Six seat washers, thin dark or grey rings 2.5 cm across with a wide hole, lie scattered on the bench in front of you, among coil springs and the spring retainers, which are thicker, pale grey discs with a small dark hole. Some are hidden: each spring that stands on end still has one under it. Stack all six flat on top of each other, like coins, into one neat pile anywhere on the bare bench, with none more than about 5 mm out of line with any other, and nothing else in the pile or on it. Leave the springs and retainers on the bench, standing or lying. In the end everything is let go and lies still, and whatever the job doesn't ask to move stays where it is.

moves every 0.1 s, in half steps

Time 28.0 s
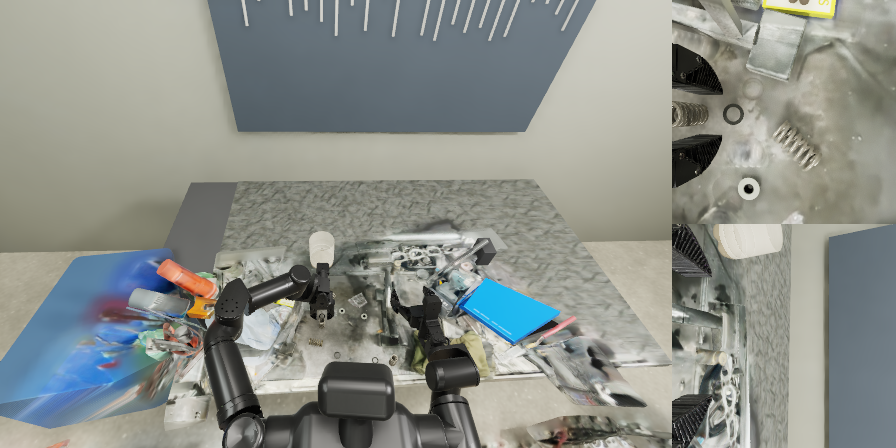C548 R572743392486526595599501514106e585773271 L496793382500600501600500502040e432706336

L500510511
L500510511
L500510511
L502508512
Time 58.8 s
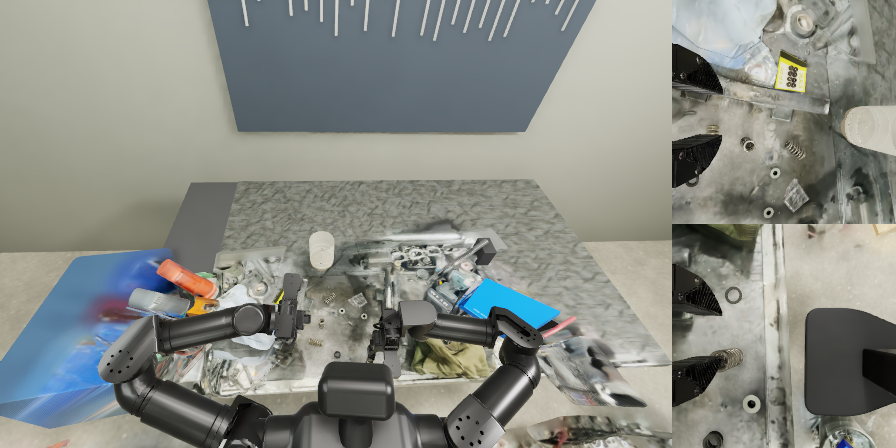C548 R548781340500600500400500497040e629704318 L477744358506589545600497493040e395678298

R558520501
R564530499
R545524498
R527528499
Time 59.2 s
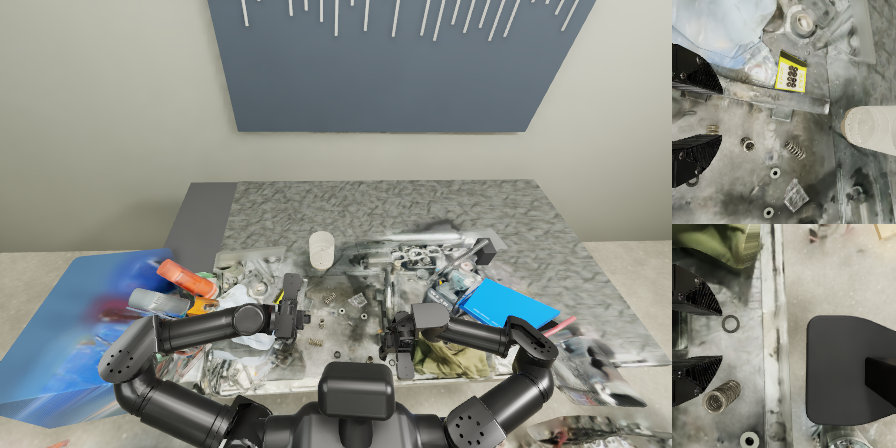C548 R558786340499600500400500498040e635704311 L477744358506589545600497493040e395678298

R514532497
R512532497
R508526497
R508522497
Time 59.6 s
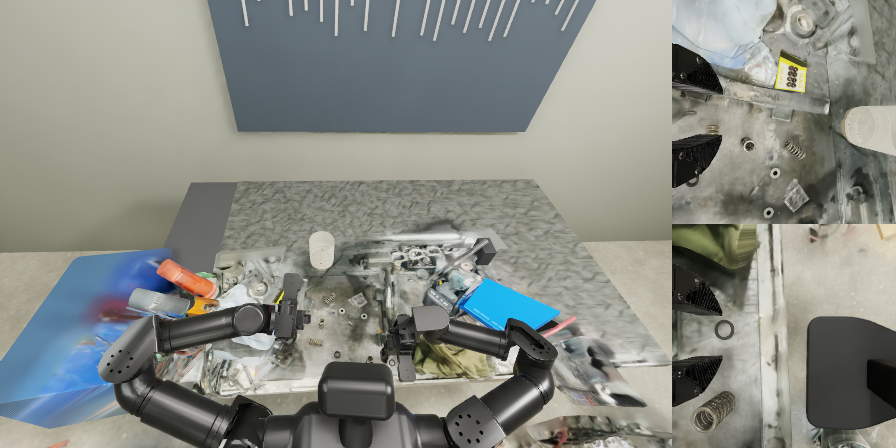C548 R560791340500600500400500498040e636706310 L477744358506589545600497493040e395678298

R506520496
R508518497
R505516498
R505516498
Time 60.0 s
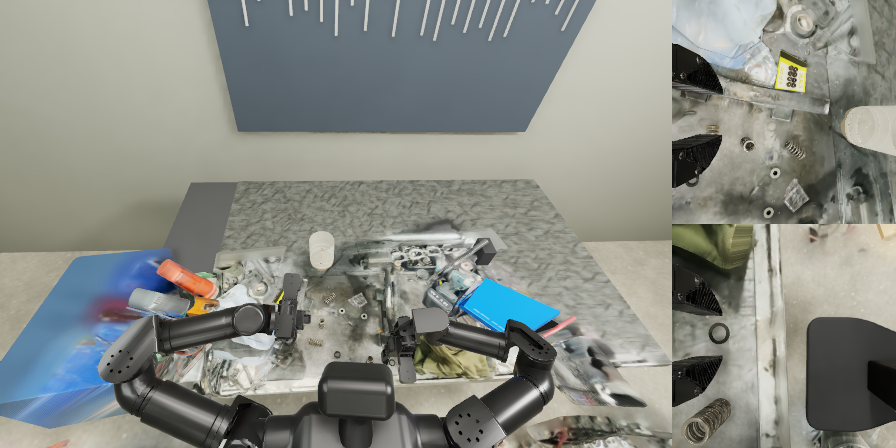C548 R561794340500600500400500498040e636707310 L477744358506589545600497493040e395678298

R505514498
R503508497
R501504498
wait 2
R501508498
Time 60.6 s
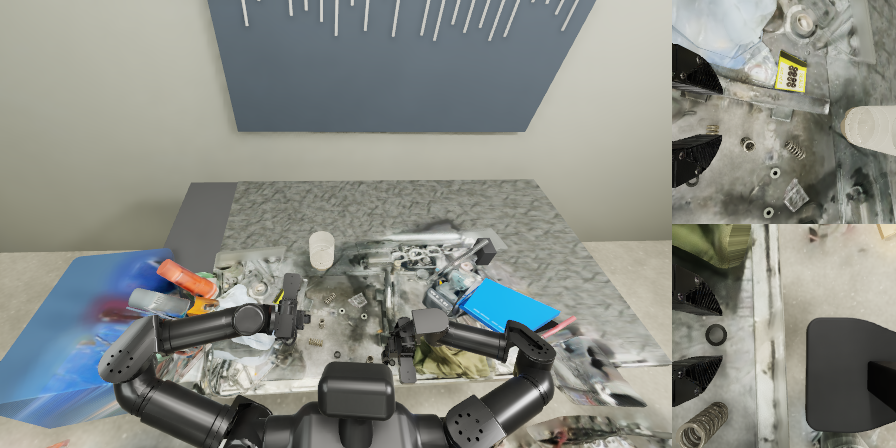C548 R562795340500600500400500498040e636707310 L477744358506589545600497493040e395678298

R503514499
R501516498
R501512498
R499512497
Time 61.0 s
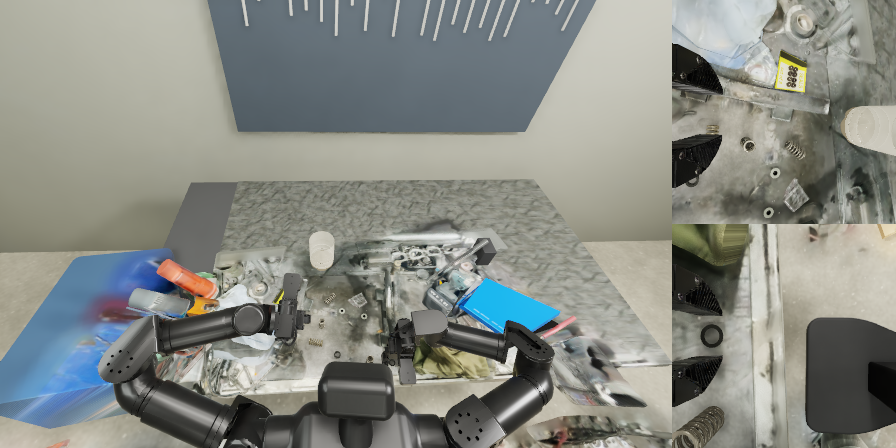C548 R562798340500600500400500498040e636708310 L477744358506589545600497493040e395678298

R500512500
R501510498
R501506498
R499504497500500500475
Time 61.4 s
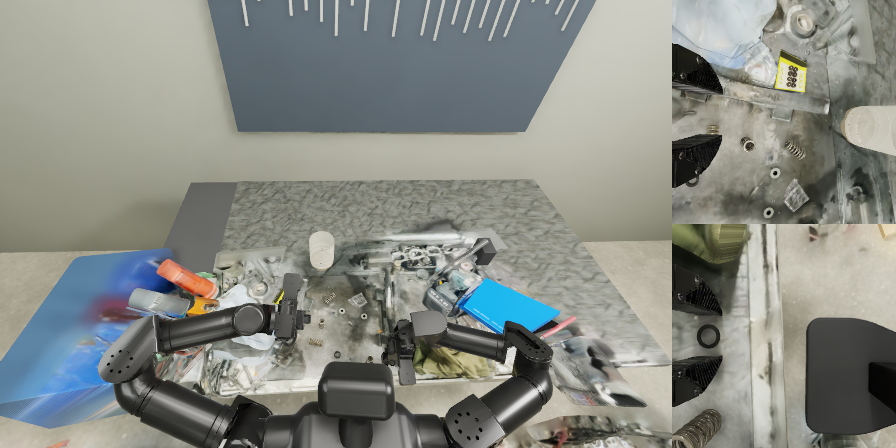C548 R562799340500600500400500498037e635709310 L477744358506589545600497493040e395678298

R498502499500500500475
R498502499500500500480
R498500499500500500491
R499500497500500500492
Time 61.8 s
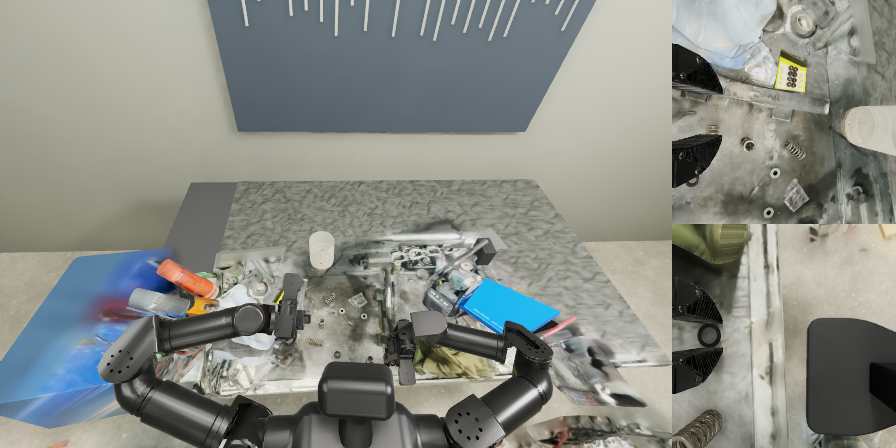C548 R562799340500600500400500498024e635709310 L477744358506589545600497493040e395678298

R499500497500500500492
hold
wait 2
R494474499
R487448501
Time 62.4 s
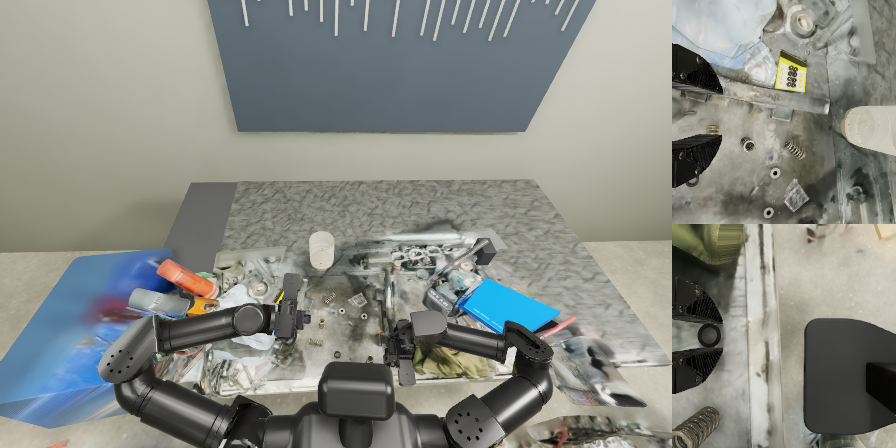C548 R561796339500600499400500498024e635708311 L477744358506589545600497493040e395678298

R454424515
R428414521
R417434521
R424460519
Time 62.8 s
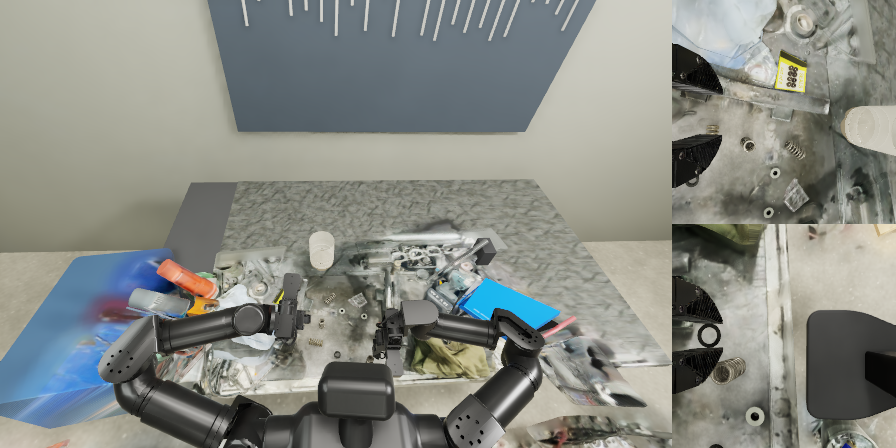C548 R548783342500600499400500498024e629705319 L477744358506589545600497493040e395678298

R428474515
R449480513
R448486514
R436492516
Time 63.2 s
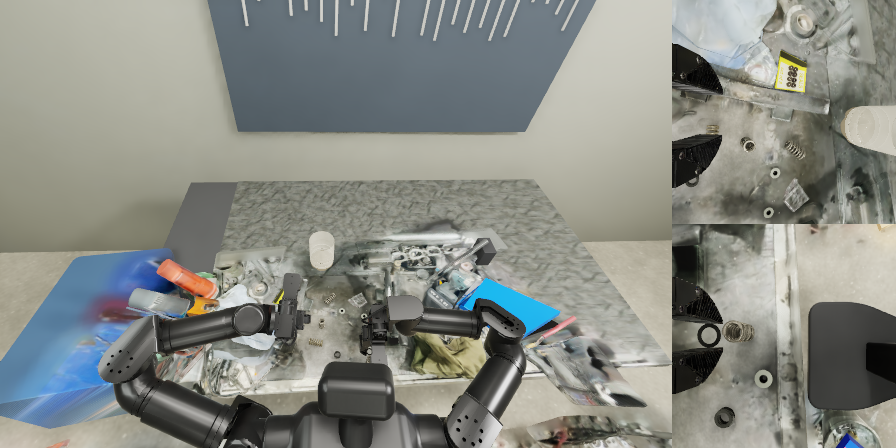C548 R537781344500600500400500498024e620705327 L477744358506589545600497493040e395678298

R426494516
R447496512
R448502510
R438510512
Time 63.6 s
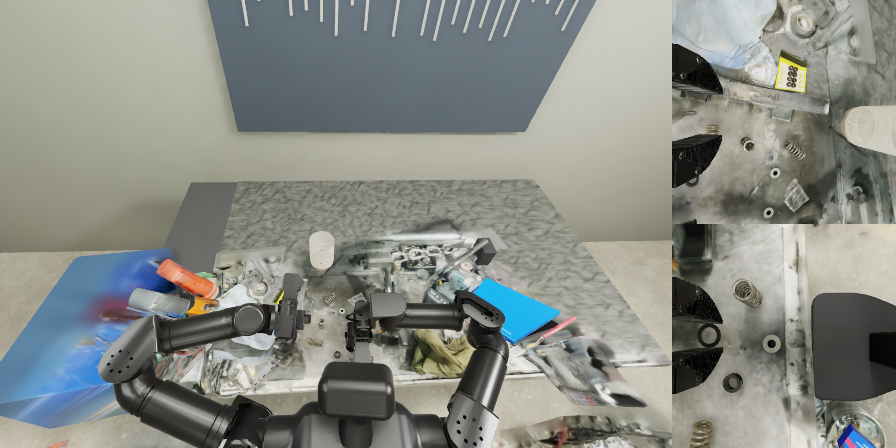C548 R524781346500600500400500498024e609706334 L477744358506589545600497493040e395678298

R434512511
R448510510
R462516507
R473522506
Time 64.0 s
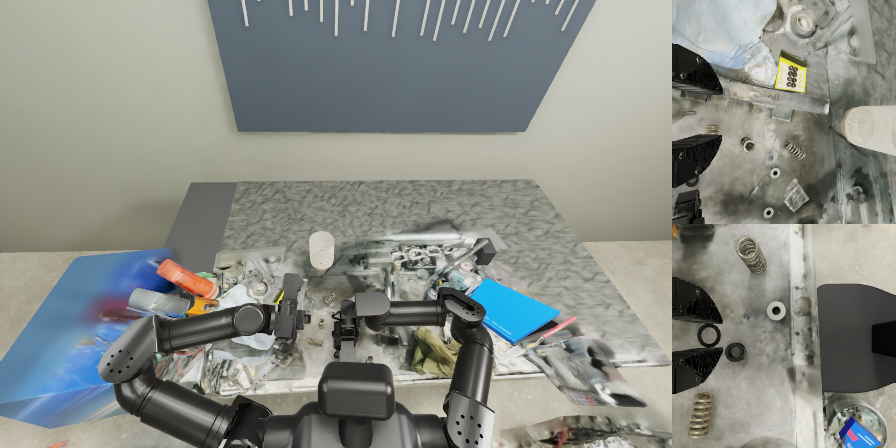C548 R515784348500600500400500498024e600707338 L477744358506589545600497493040e395678298

R481524503e479500508
R486520503e482496507
R491512505
R491510505
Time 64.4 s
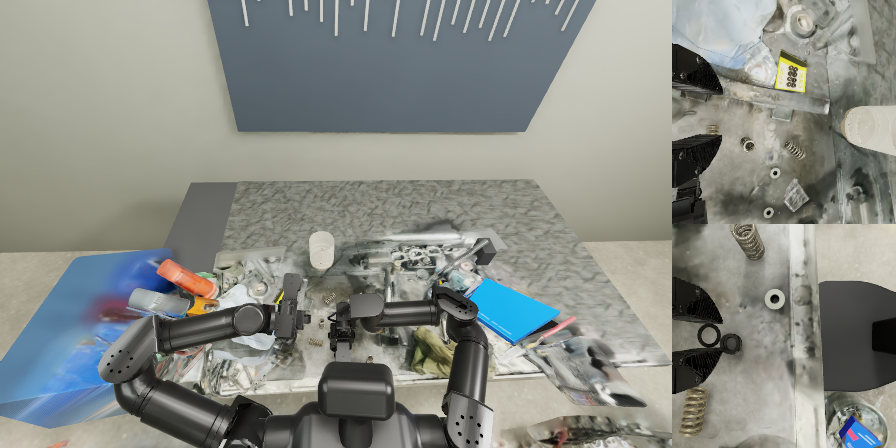C548 R512787348500600500400500498024e596708339 L477744358506589545600497493040e395678298

R489510504
R490512502
R490512502
R495508502
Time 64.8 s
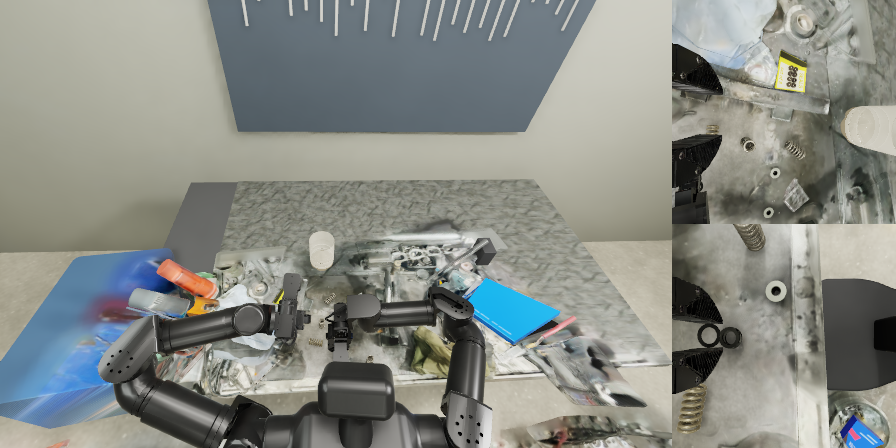C548 R510789348500600500400500498024e594709340 L477744358506589545600497493040e395678298

R497504501
hold
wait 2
R499510497
R499516493
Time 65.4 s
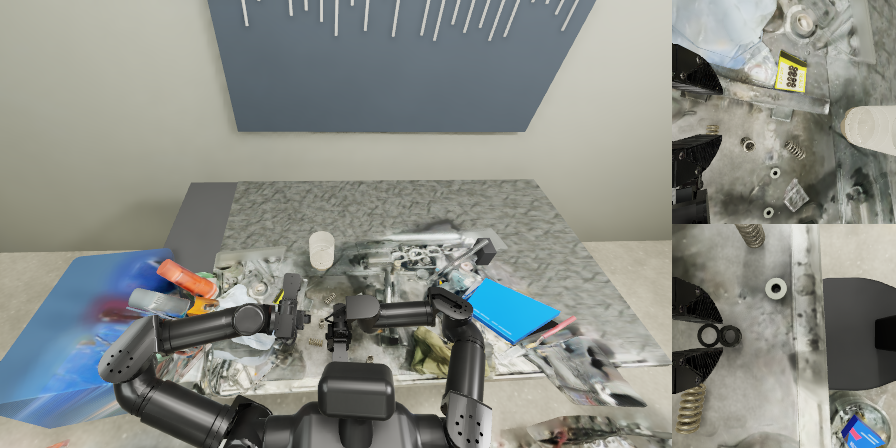C548 R510791348500600500400500498024e594710340 L477744358506589545600497493040e395678298

R500518489
R500516489
R500514489
R500512491
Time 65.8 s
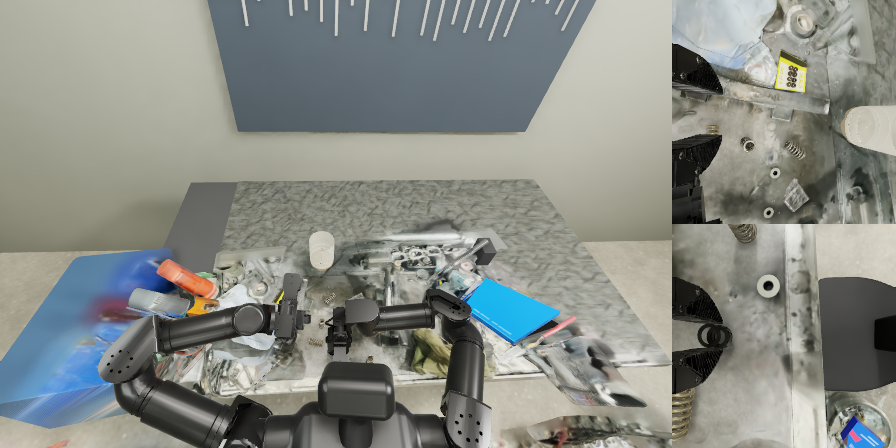C548 R510794347500600500400500498024e594711340 L477744358506589545600497493040e395678298

R499512493
R499512497
R501508498
hold
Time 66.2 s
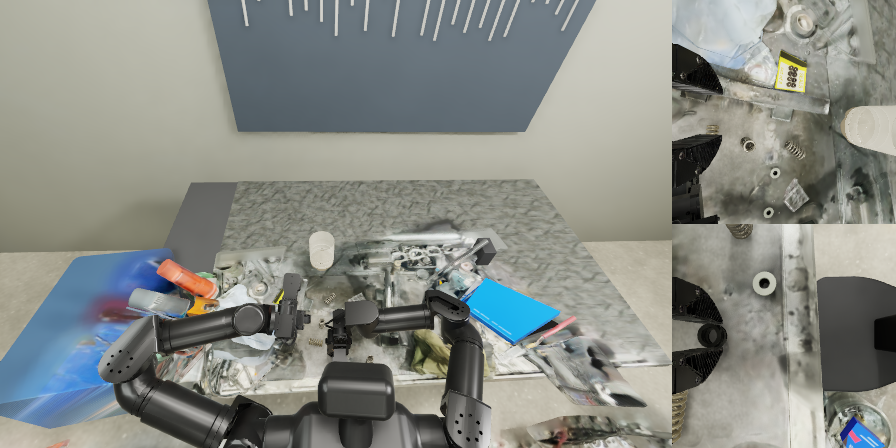C548 R510796346500600500400500498024e594712340 L477744358506589545600497493040e395678298

hold
hold
R500500500500500500518
R500500500500500500518
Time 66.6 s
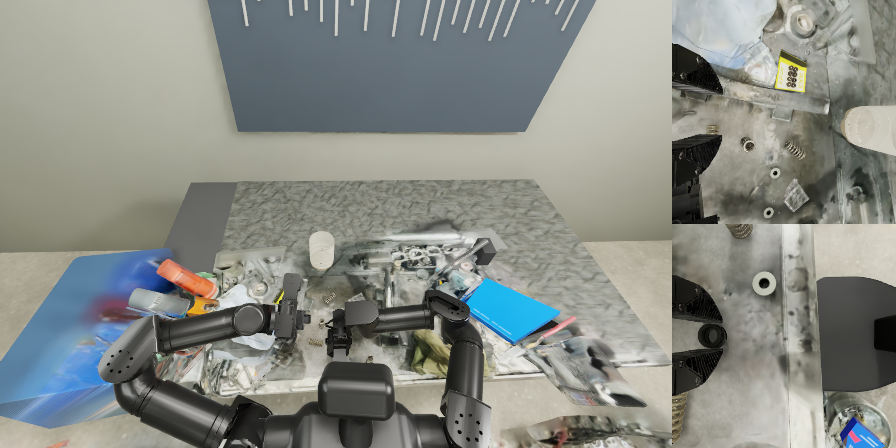C548 R510796346500600500400500498030e594712340 L477744358506589545600497493040e395678298

R500500500500500500514
R500498500500500500506
hold
hold
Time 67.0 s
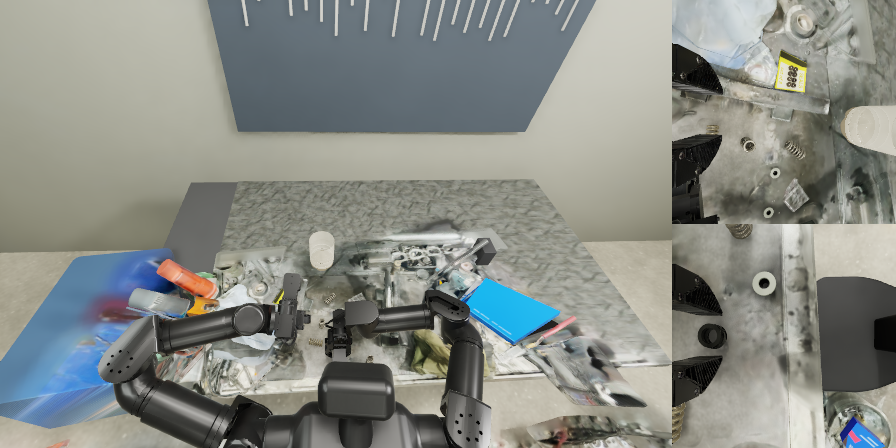C548 R510796346500600500400500498040e594712340 L477744358506589545600497493040e395678298

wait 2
R500476504
R499452506
R497428532502500501540
R496416550502500501540
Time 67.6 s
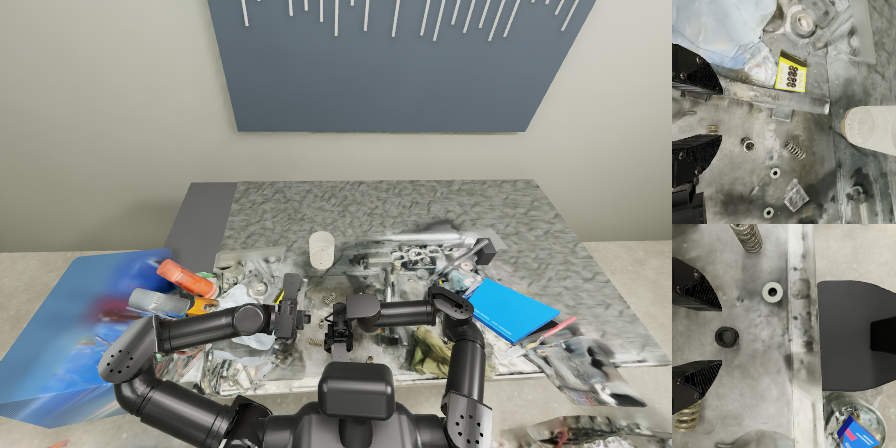C548 R510786349501600499400501497058e594708340 L477744358506589545600497493040e395678298

R497436568502502501540
R496462566502500501537
R498482554502500501526
R497484542502502501516
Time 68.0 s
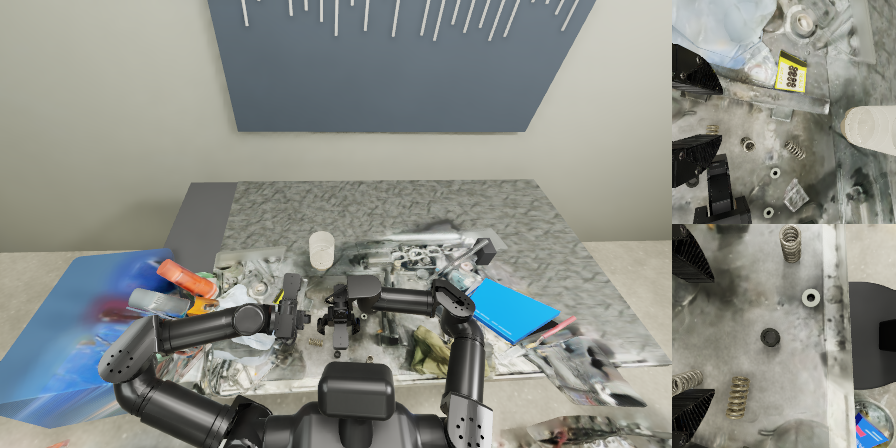C548 R510779360500600500400500497101e592704341 L477744358506589545600497493040e395678298

R498490525500502500506
R498494521
R499498522
R499498522
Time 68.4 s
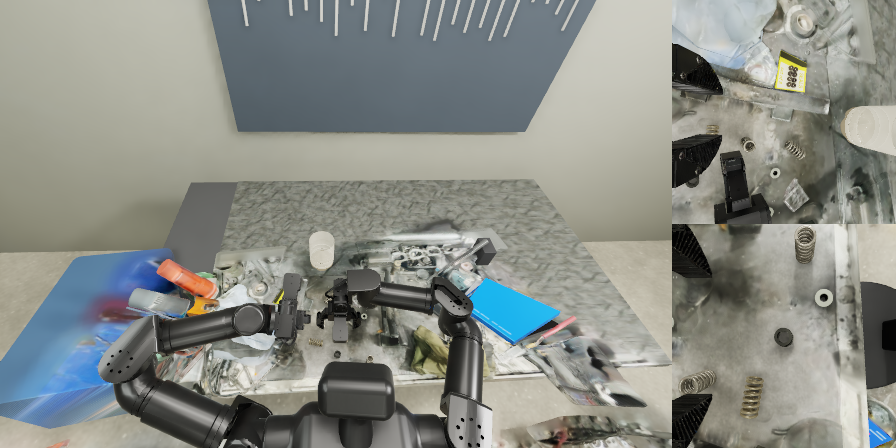C548 R510778364500600500400500498105e590703342 L477744358506589545600497493040e395678298

R498498519e492486503
R497498518e492486503
R500498520
R500500515
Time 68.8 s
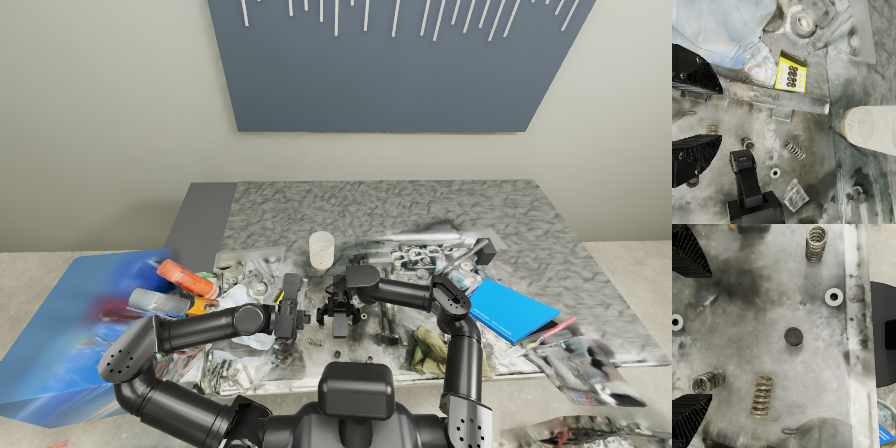C548 R510778368500600500400500498105e589701342 L477744358506589545600497493040e395678298

R499500513
R499500506
hold
hold
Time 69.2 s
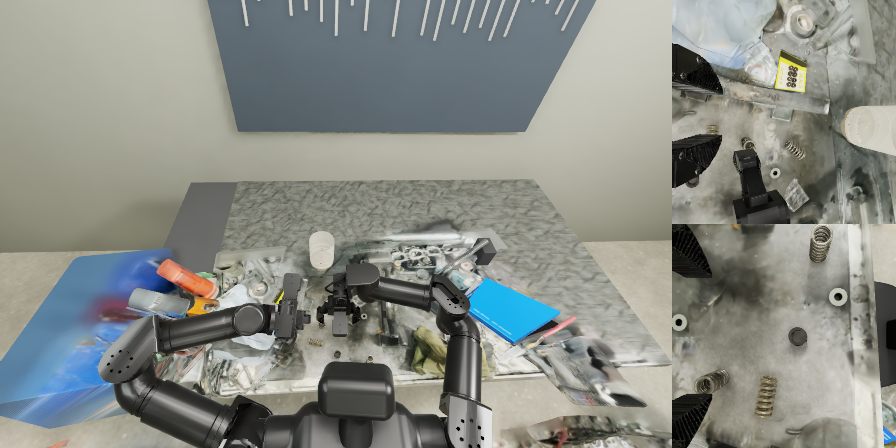C548 R510778369500600500400500498105e588701342 L477744358506589545600497493040e395678298

hold
hold
hold
hold
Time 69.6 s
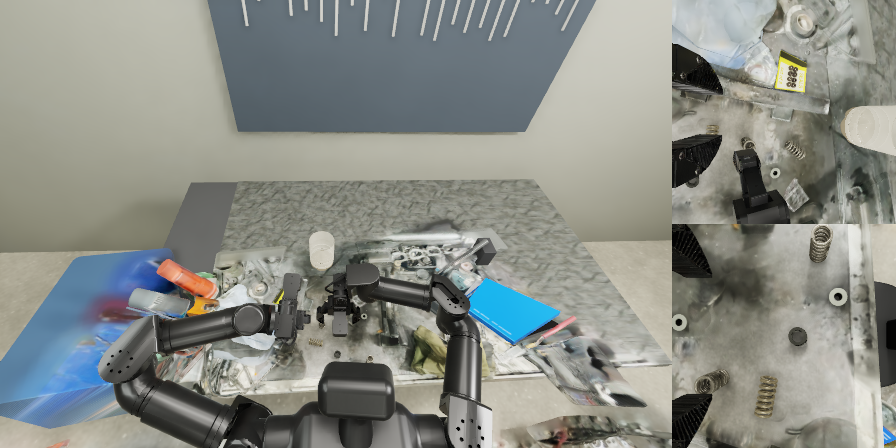C548 R510778369500600500400500498105e588701342 L477744358506589545600497493040e395678298

hold
hold
hold
hold
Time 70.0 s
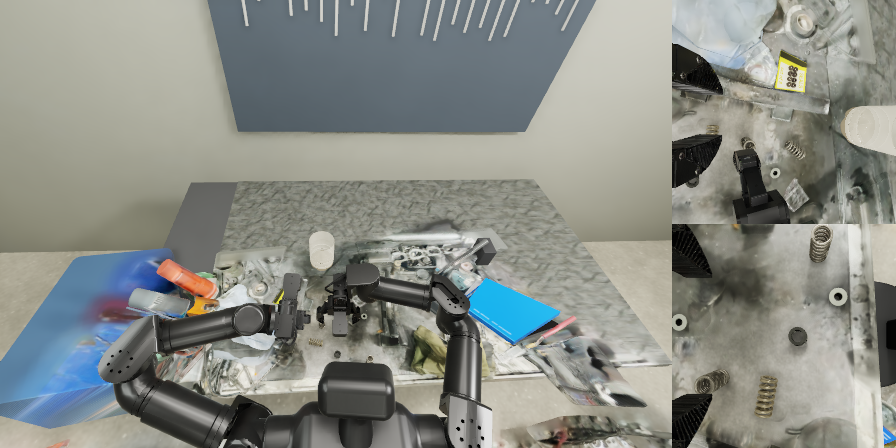C548 R510778369500600500400500498105e588701342 L477744358506589545600497493040e395678298

hold
hold
hold
hold
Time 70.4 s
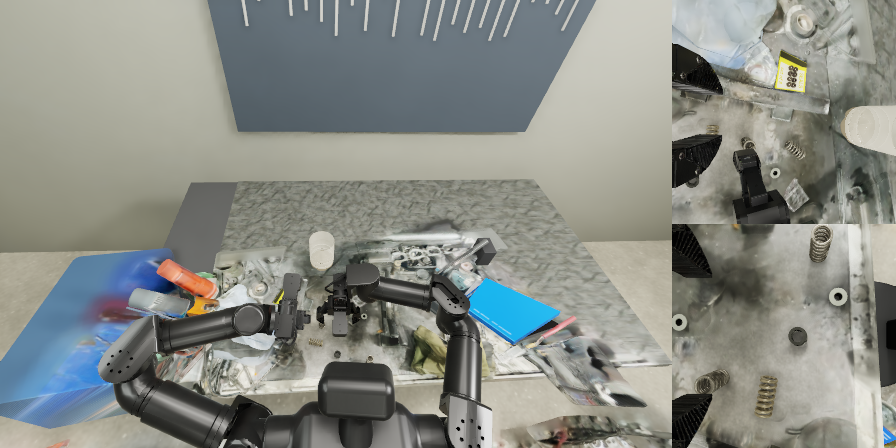C548 R510778369500600500400500498105e588701342 L477744358506589545600497493040e395678298

done
